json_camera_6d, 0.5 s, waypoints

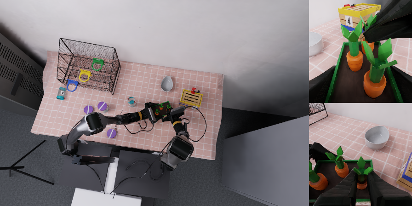R 91 35 1165, -30 -63 72, 94 -32 11, 15. L 32 52 1207, 88 -20 43, 34 90 -27, 84. Camera 1212, 1 -29 -96
{"right": {"position": [0.091, 0.035, 1.165], "rotation": [-0.164, -0.705, -0.690, 0.941, -0.323, 0.106], "gripper": 0.015}, "left": {"position": [0.032, 0.052, 1.207], "rotation": [0.332, -0.380, -0.863, 0.338, 0.902, -0.268], "gripper": 0.084}}

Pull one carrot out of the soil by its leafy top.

{"right": {"position": [0.090, 0.031, 1.148], "rotation": [-0.164, -0.705, -0.690, 0.941, -0.323, 0.106], "gripper": 0.000}, "left": {"position": [0.032, 0.053, 1.210], "rotation": [0.333, -0.380, -0.863, 0.336, 0.903, -0.268], "gripper": 0.043}}
